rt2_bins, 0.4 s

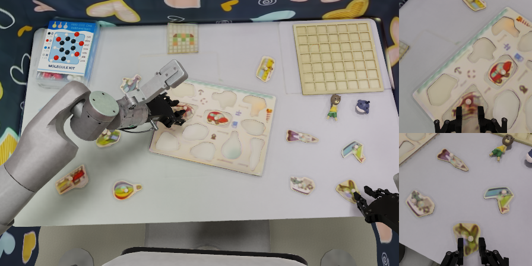R 214 -357 55, 58 31 -75, 47 -88 0, 22. L 425 82 53, 35 -54 -77, -83 -55 0, 23. Camera 135 13 839, 28 1 -96, 1 -100 -1

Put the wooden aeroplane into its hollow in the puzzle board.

0 124 125 122 126 129 132 174 128 128 128 128 128 128 174
